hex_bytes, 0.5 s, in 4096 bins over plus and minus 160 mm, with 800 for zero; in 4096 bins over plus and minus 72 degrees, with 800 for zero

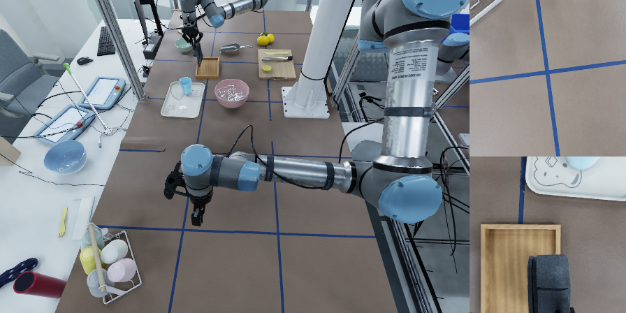R -255 841 1435, 0 100 0, -100 0 0, 9. L -110 780 326, -5 100 0, 16 1 99, 88. Camera 1009, 0 82 57, 100 0 0

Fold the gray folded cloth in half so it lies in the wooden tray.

80276F98D800800800FFF800800800800800800000
